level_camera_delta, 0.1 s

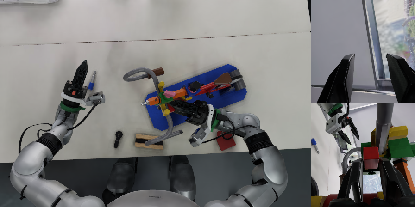R 34 688 99, -94 -19 27, 22 -97 9, 16. L -207 699 214, 36 -30 88, -22 89 39, 36. Camera 862, -1 99 15, 100 1 0

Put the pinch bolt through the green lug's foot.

R500500500500500500484 L490507503491490480501
